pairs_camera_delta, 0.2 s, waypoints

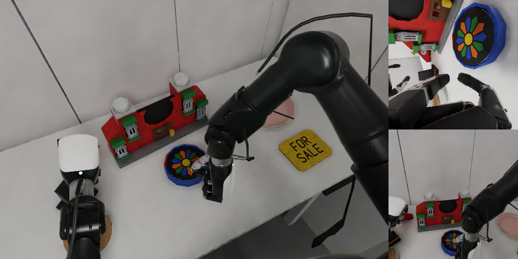R 2 120 772, -77 8 63, 54 61 58, 12, tips -6 134 174, -5 167 175, -9 118 108, -35 125 113, -59 129 105. L -265 75 726, -21 20 96, -4 -98 19, 43, tips 9 117 182, 9 183 180, 12 122 112, 39 125 116, 64 129 106. Camera 789, 0 -60 -80

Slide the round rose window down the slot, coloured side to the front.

R: position x=+20 y=-15 z=+10 rotation rx=-0.6 ry=+4.2 rz=-1.0 grip=+7 thumb thumb_x=+0 thumb_y=+1 thumb_z=+0 index index_x=+0 index_y=+0 index_z=+0 | L: position x=+28 y=-10 z=+11 rotation rx=+0.3 ry=+2.5 rz=+1.0 grip=+6 thumb thumb_x=+0 thumb_y=+1 thumb_z=+0 index index_x=+0 index_y=-1 index_z=+0
